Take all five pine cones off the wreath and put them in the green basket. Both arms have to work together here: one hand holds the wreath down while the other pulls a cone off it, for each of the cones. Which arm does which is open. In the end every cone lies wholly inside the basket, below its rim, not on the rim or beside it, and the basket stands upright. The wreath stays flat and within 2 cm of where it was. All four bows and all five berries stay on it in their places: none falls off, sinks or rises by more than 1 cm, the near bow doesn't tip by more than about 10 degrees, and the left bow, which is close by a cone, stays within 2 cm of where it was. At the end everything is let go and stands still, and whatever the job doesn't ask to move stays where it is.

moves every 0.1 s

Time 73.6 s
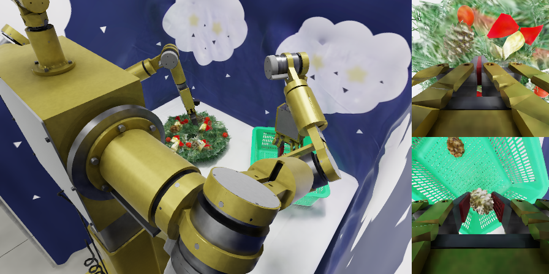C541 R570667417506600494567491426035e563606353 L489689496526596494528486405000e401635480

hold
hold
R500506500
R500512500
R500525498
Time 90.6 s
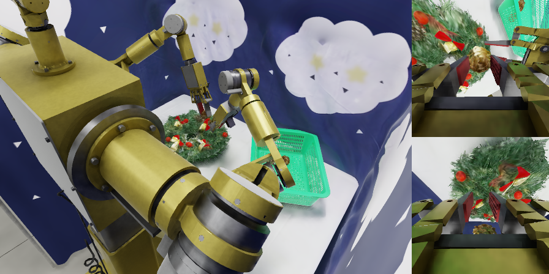C541 R510668468471584546423508437035e545621358 L501658475529588463556453431036e412616487

R502454499515502518529e524518468 L516495497496506496490e504484507
R501459499514502516516e519516471 L508497499498503498490e499489508
R501466498511501514508 L501499501
R502478499508501510500
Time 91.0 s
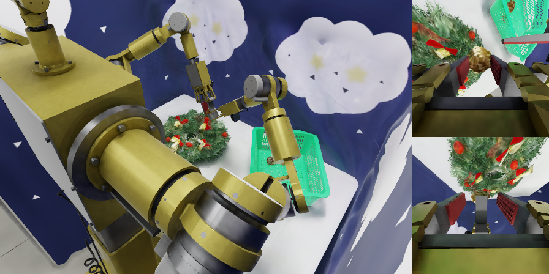C541 R510651468454565561421501439056e551628348 L505657475530586459551449431036e413612489

R502487499505501505500
R500494499
Le498497504
Le498497504
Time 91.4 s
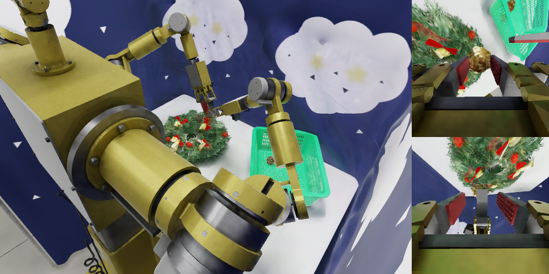C541 R510649468452562563420500440056e551630346 L505657474530586459551449431036e413612490

hold
hold
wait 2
R498503503
R495507506
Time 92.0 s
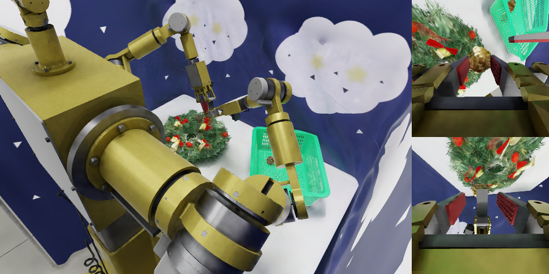C541 R509649469452561563420500440056e551630346 L504657474530586459551449431036e413612490

R489513511
R485517516
R487515514e496496507
R490511511e501495505
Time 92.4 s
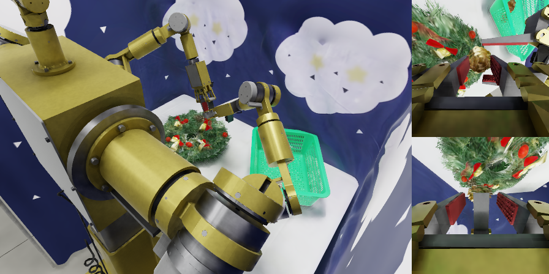C541 R504655474452561563420500440056e548630348 L504657474530586459551449431036e413612490

R494509508
R495508507
R497504504500500500493
R499501501499500500493e503497500
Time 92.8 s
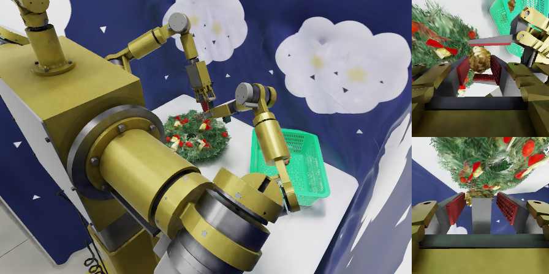C541 R502658477452562563420500440052e547629350 L504657474530586459551449431036e413612490

R499500500500500500487e504497500
R500500500500500500487
R500501499500500500487
R500499500500500500487
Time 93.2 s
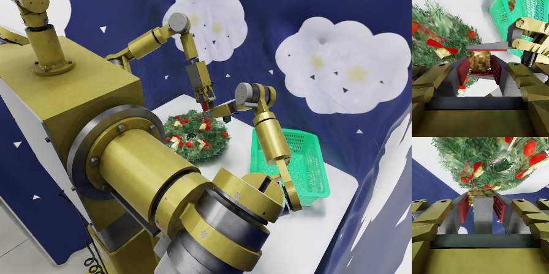C541 R502658477453562563420500440036e548629350 L504657474530586459551449431036e413612490

R500500500500500500487
R500500500500500500493
R501501500500500500493
R500499500500500500493
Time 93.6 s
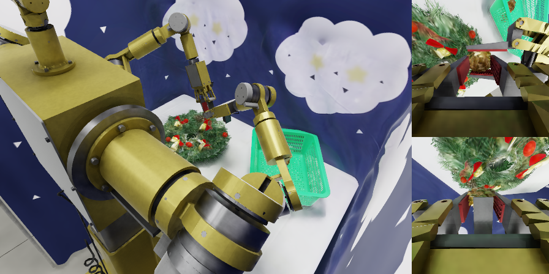C541 R502658477453562563420500440036e548629350 L504657474530586459551449431036e413612490

hold
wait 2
L500500500500500500520
L500500500500500500520
L500500500500500500517
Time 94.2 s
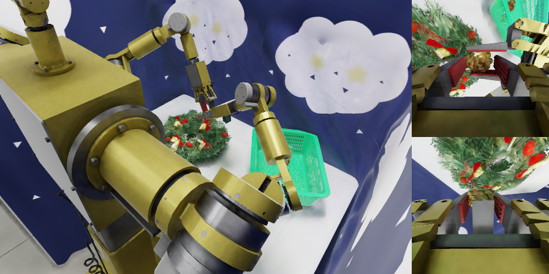C541 R502658477453562563420500440036e548629350 L504657474530586459551449431052e413612490

L500500500500500500505
hold
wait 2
L498494503
L497489505
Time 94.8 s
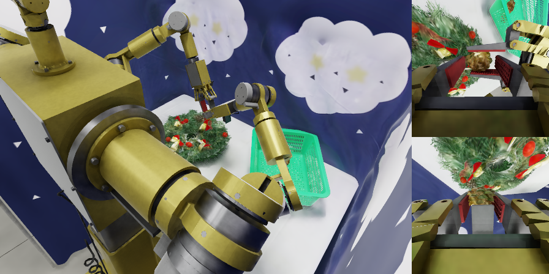C541 R502658477453562563420500440036e548629350 L504656475530586459551449431054e413611490

L494482509
L491477513501501500500
Re509494498 L493487515505504500500
Re510493498 L494498514507507500500
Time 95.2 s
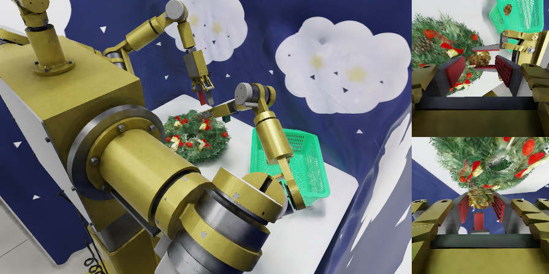C541 R502658477452561563420499440036e549628350 L502649479529587461549451428054e412606493

R507501496498500498490 L493508517511512501500
R510501493497500498490 L492516521516516502500
R522501485494499495490 L491519524518518502500
R533502477490499492490 L490519525518519501500
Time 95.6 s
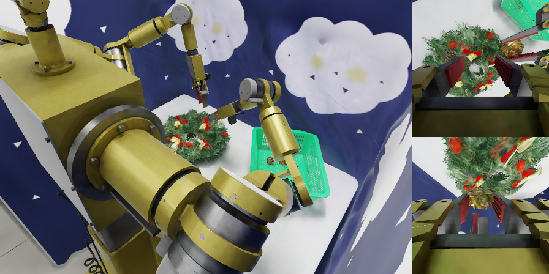C541 R509659471456570557421500439036e554623350 L497656490519596478527474407054e413602495

R544501472488499489490 L490520526518519502500
R550502468486499487490 L490520526518519502500
R553501467485499486490 L491517522516517502500
R553501467485499487490 L493515518514514501500
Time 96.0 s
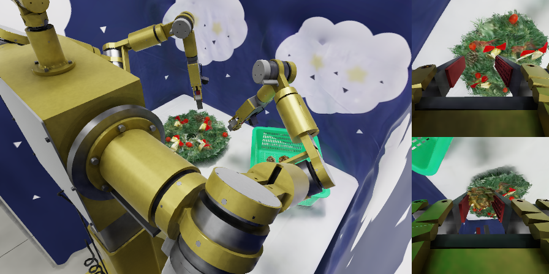C541 R530661457470587538423501437036e562609352 L493663500513599500501500400054e412603496

R553503468486499487490e508474507 L495511512509510501500
R553504468486499487490e504478507 L496507507505506501500e498509497
R550506467486499487490 L499503503503502500500e500508496
R551507468486499487490
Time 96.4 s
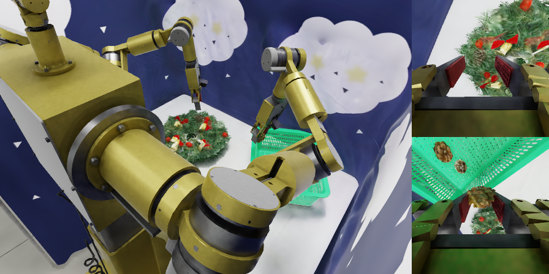C541 R552664442487598516425501434036e563600355 L492666504513599506493507400054e411605496

R546508472487500489490
R540507476490500490490e497492506
R527505484493500493490e496500504
R515503492496501496490
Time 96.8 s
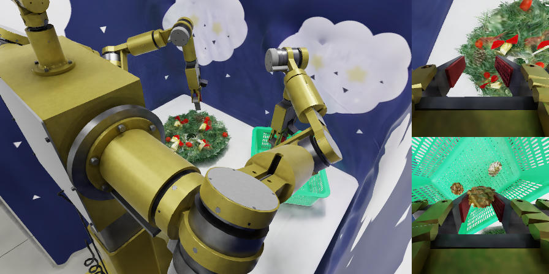C541 R566667432500600502426501433036e562597357 L492666504513599506494507400054e411605496

R509500498
R505499501
R504499501
R503499501
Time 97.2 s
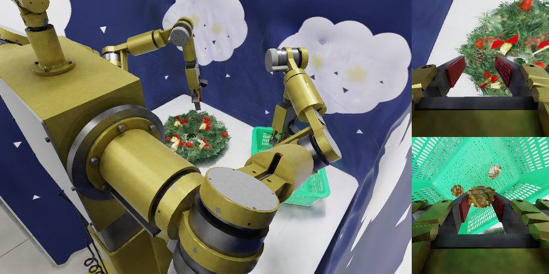C541 R567667432501600501426501433036e562596358 L492666504513599506494507400054e411605496

R504499501
R503500501
hold
hold
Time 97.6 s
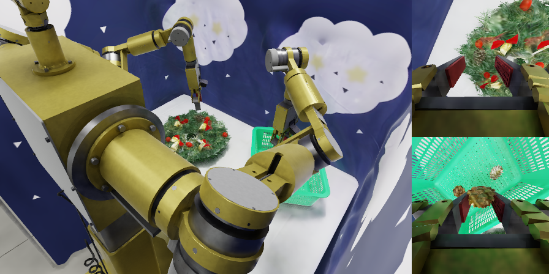C541 R568667432502600501426502433036e562596358 L492666504513599506493507400054e411605496

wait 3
R500506500
R500512499
R499525499
R500537499
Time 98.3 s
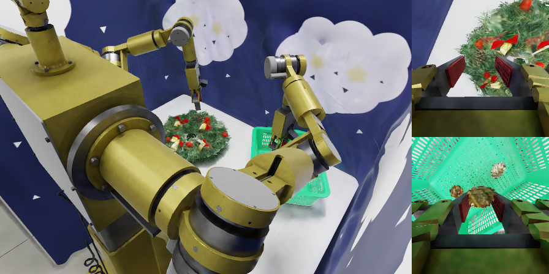C541 R568672432501600502426502433036e562599357 L492666504513599506493507400054e411605496

R499543498
R499547498499500501490e488527499
R499538498e487523501
R496528499
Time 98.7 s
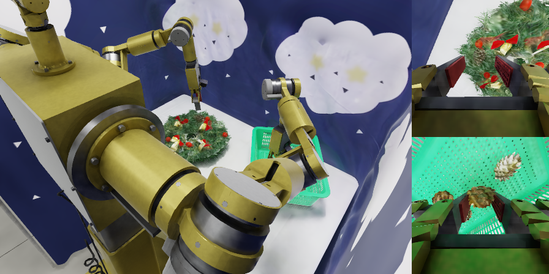C541 R568691431501600500425501434036e559608356 L492666504513599506493507400054e411605496

R499519499500500501518
R499513499500500500518
R499506500500500500515
hold
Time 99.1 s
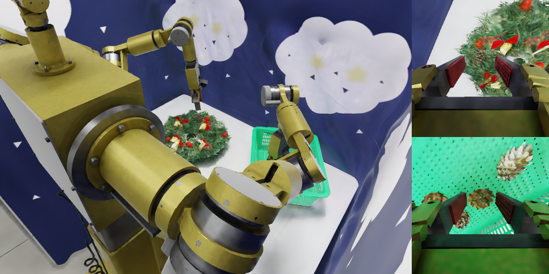C541 R568697431501600501425501434051e558611356 L492666504513599506493507400054e411605496

hold
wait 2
R500494500
R500488500
R500473500
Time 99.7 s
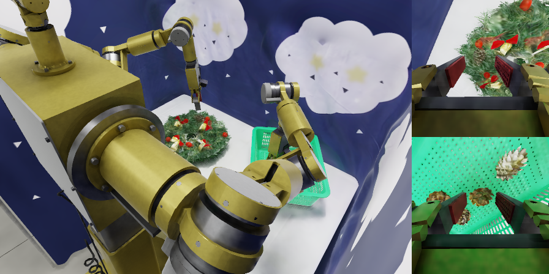C541 R568692431501600501426501433051e558609356 L492666504513599506494507400054e411605496

R500461500
R501452501
R501446501
R495453505501500500493
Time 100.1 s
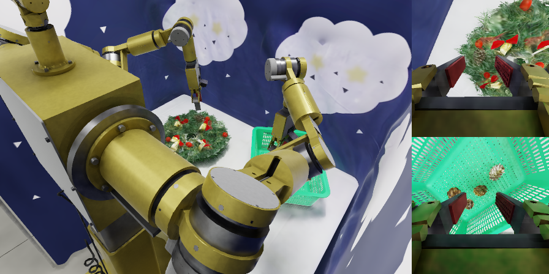C541 R568672431501600501425501434051e560601357 L492666504513599506494507400054e411605496

R489462508503499501493
R476475515505499502487
R466487521507500503487
R455494526509500505487
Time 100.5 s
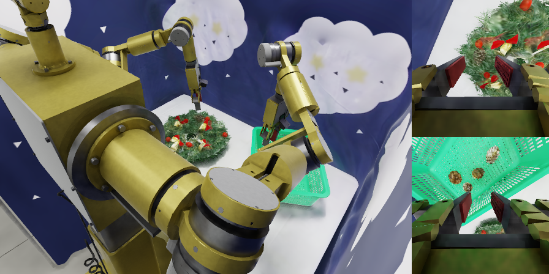C541 R559663437498600507425503433035e559599359 L492666504513599506494507400054e411605496

R449498529510500506487
R446499530510499506487
R446500529510499506487 Le502504496
R449504528509499505489 Le502504496
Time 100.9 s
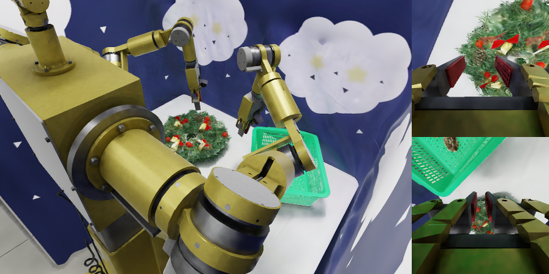C541 R533662451487596525425507434012e552608361 L492666504513599507494508401054e411606495

R451509527508499504491
R460511522506500504493
R468512517505500503500
R471520518504500502500e490509501 L500506501
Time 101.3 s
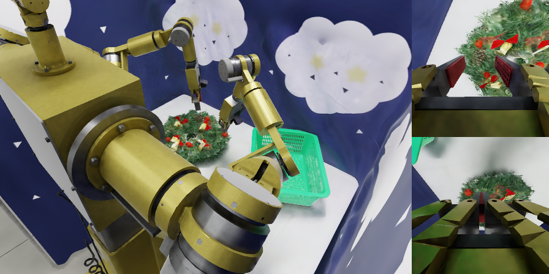C541 R518666460483593533425509435000e546614363 L492666504513599507493507400054e411606495

R471528519503500502500e488508503 L500512502
R480533519 L500524503
R486537517 L501533503
R492530512 L500529502
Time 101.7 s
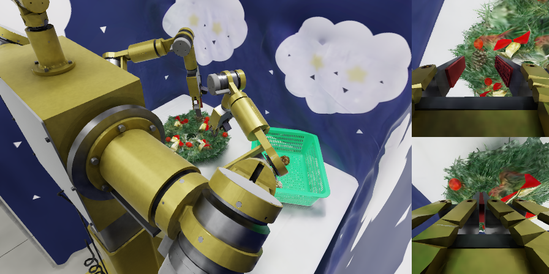C541 R508681469482591536424510435000e539617365 L493676504514599506493507400054e409611494

R494523508 L500522502
R497516505 L501519502
R499510501 L501518501
R499508500 L501515501
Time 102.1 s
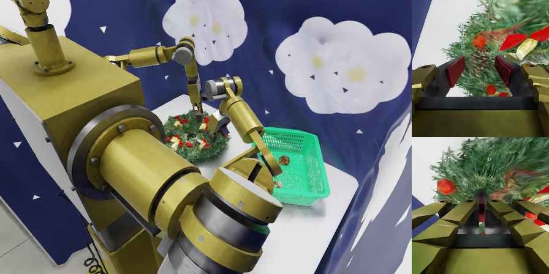C541 R507687471482592536424510435000e537618366 L493684505513599506494507400054e409614493

R499508500 L501513501e501508493
R500505500 L500507500499500500493e501506494
L500502499499500500493
L500500500500500500487
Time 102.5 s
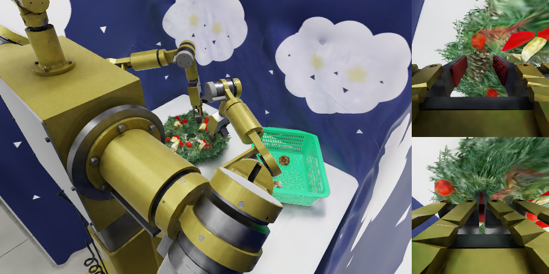C541 R507688471482591536424511435000e536618365 L494687506513599506493507400045e409616491

L500500500500500500487
L500500500500500500487
L500500500500500500487
L500500500500500500487
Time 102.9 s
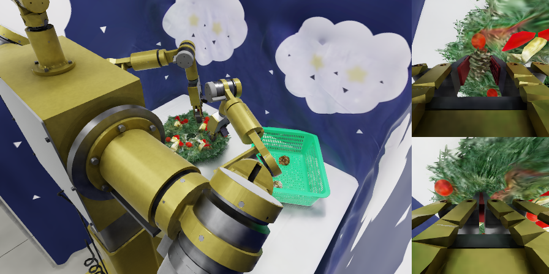C541 R507688471482591536424511435000e536618365 L494687506513599506494507400034e409616491

L500500500500500500493
L500500500500500500493
L500500500500500500493
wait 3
L498495500
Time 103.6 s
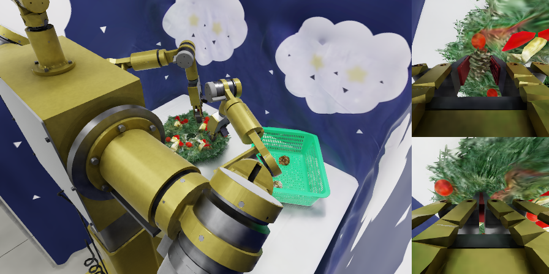C541 R507688471482591536424511435000e536618365 L493687506513599506493507400034e409616491

L497490500
L496486501
L496484501
L498474501
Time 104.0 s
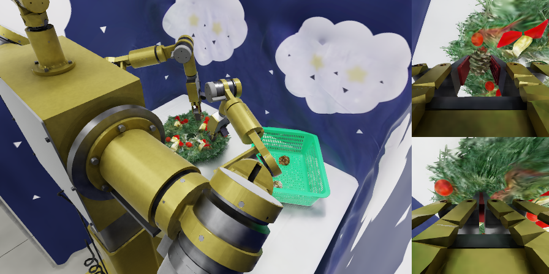C541 R507688471482591536424511435000e536618365 L492681505513599505493506400034e409614493

L499464500
L503465495497496499490
L505470490494493499490
R501495499 L509479482490489499490
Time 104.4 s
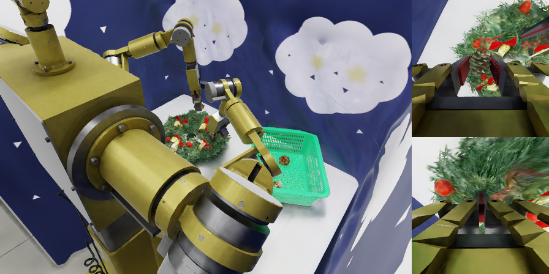C541 R507688471482591536424511435000e536618365 L492668503513599502499502400034e411609494

R503490497 L512486475486485499490
R507478494501500501500 L513488470483482499490
R509467492 L514488467481480498490
R507460495506500506540 L514488466481481498490
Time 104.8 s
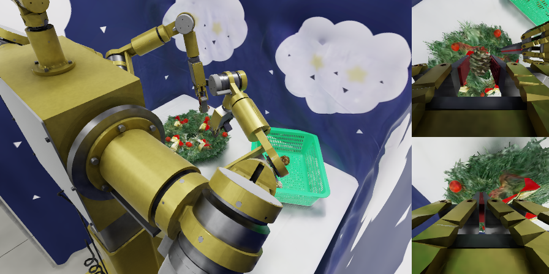C541 R509677469479590538425510435004e541618363 L499661489519596478529473408034e415607490

R504457497510501511540 L514488466481481498490
R504457497512502515540 L513490471483483499490
R501454500515502518529 L511492475485485499490
R502460499514502517516 L507494483490490499490
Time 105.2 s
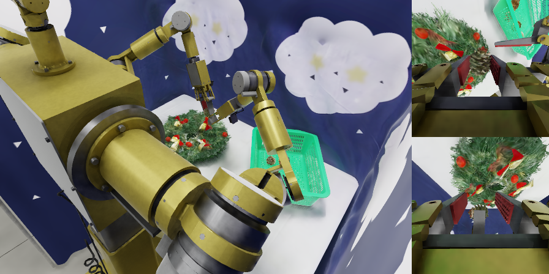C541 R509657468460574555422504438052e549625353 L504657477528588462549453427034e416612487

R501466499512502515507e511516475 L504497490495495499490e493504505
R501478499507502510500e509508483 L502498495498497500490e492499509
R502488499504501505500
R500494500502500502500
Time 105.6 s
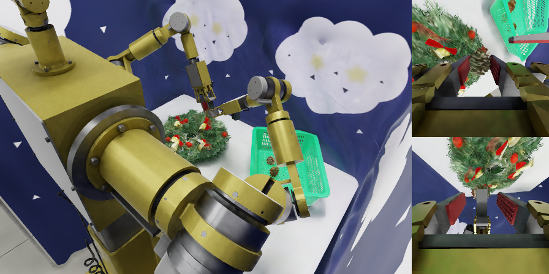C541 R509649468453562562420500440056e552629346 L505657474530586459552450431034e414612488

hold
hold
hold
R498503503
R495506506
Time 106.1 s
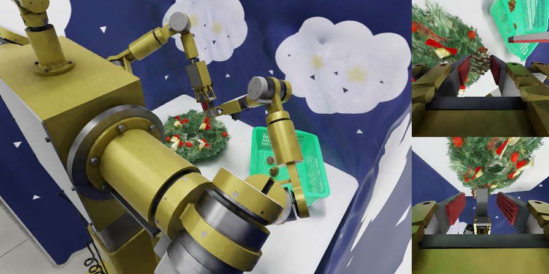C541 R509649469452562563420499440056e551629346 L505657474530586459552450431034e414612488

R491512511
R487517516
R488515514
R490511511e500496505
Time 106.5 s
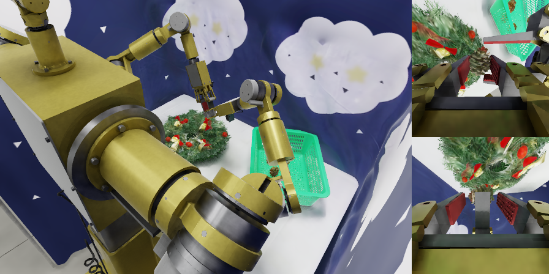C541 R505654474452562563420499440056e548630349 L505657474530586459552450431034e414612488

R492509509e503495503
R494507507
R497504503500500500493
R499501500500500500493
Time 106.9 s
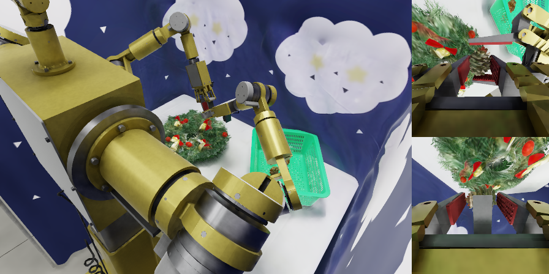C541 R502657477452562563420499440052e548628350 L505657474530586459552450431034e414612488

R500500500500500500487
R500500500500500500487
R500500500500500500487
R500500500500500500487
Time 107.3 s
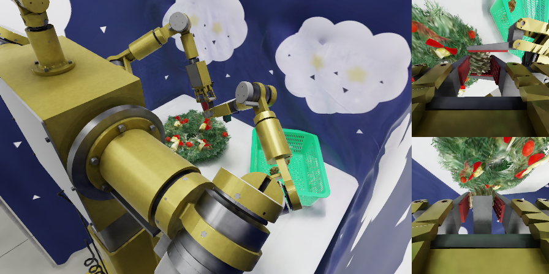C541 R502657477452562563420499440036e548628350 L505657474530586459552450431034e414612488

R500500500500500500487
R500500500500500500493
R501500500500500500493
R500500500500500500493
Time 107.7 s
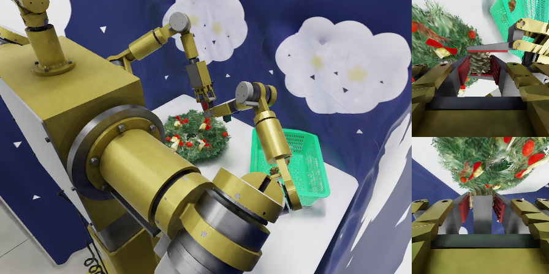C541 R502657477452562563420499440035e548628350 L505657474530586459552450431034e414612488

hold
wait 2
L500500500500500500522
L500500500500500500522
L500500500500500500518
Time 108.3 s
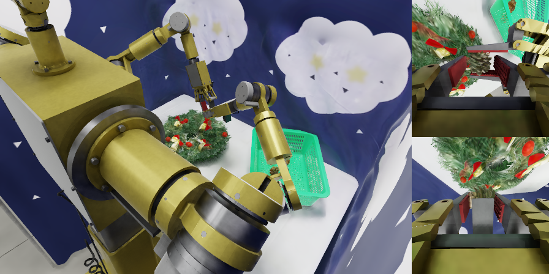C541 R502657477452562563420499440035e548628350 L505657474530586459552450431052e414612488

L500500500500500500505
hold
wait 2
L498496502
L497491504
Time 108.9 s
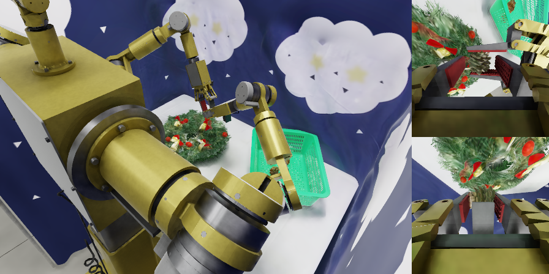C541 R502657477452562563420499440035e548628350 L504656475530587460552450431054e414612489

L494483509
Re508495498 L490476513
Re510494498 L484479519506500503529
R502501500 L478485523510500507529e498480513
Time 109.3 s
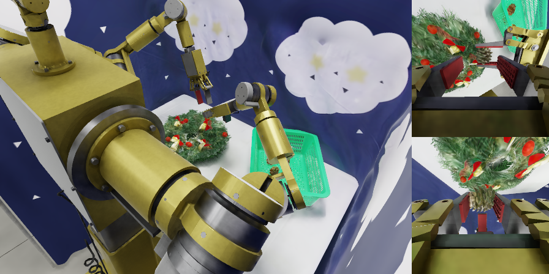C541 R502657477452562563420500440035e550627350 L498647481526589464553455428068e413606492

R506501497499500499490 L475490524512500508522e499481511
R511500493498500497490 L474493525513500509507
R524501486494500494490 L482496516509500507500
R535502480492500491490 L490497510506500504500
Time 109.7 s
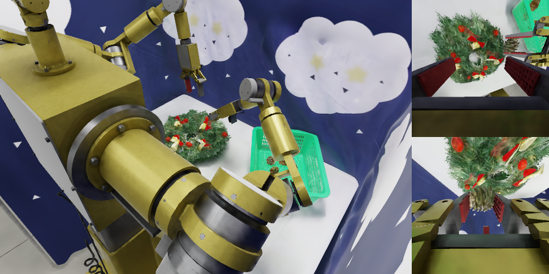C541 R510658472457569558420501439035e554623350 L489645489516596478557473423082e413600495

R546502475490500488490 L495499505503500501500
R552503470488500487490
R555500471488500486490
R554502471488500486490
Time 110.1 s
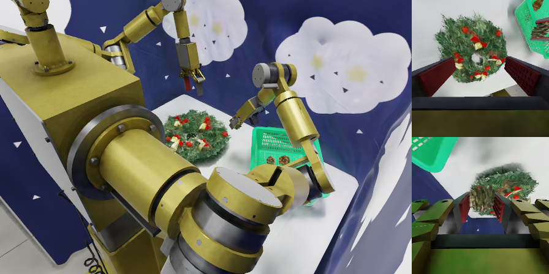C541 R529660461470584546421505439035e562613350 L488644490516597480557475422082e413600495

R554503470488500487490e512478501
R555502470488501487490e509480502
R554503471489501486490
R555504470489500486490
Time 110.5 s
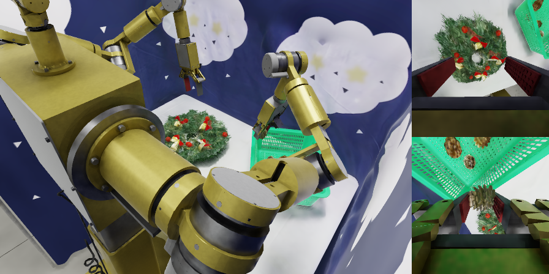C541 R555662446491596527424510436035e566603351 L488644490516597480557475422082e413600495

R555506470488500487490
R555508470488501486490e501491503
R548507474490501488490e498498503
R539508478491500490490
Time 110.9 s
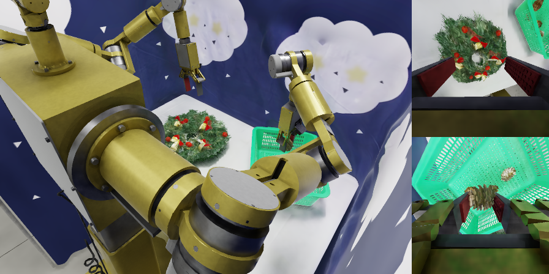C541 R577666433509599510426513434035e566600352 L488644490516597480557475422082e413600495

R528505485494500493490
R518502492497501496490
R510500497e499503500
R504500500e499504500
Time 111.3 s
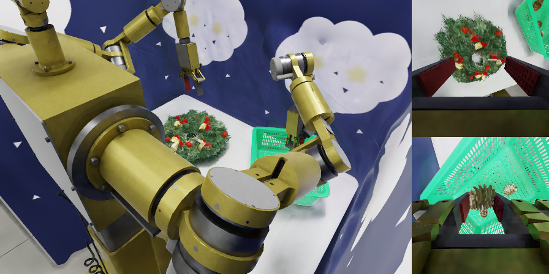C541 R583667429515599504427514433035e566599353 L488644490516597480557475422082e413600495

R501500502
R503499501
R503499501
R503499501
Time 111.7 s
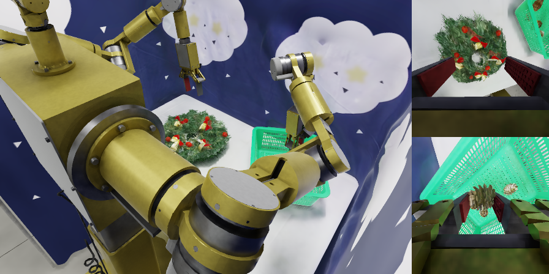C541 R583667430515599505427515433035e566600353 L488644490516597480557475422082e413600495

R502499500
hold
hold
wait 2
R501506500
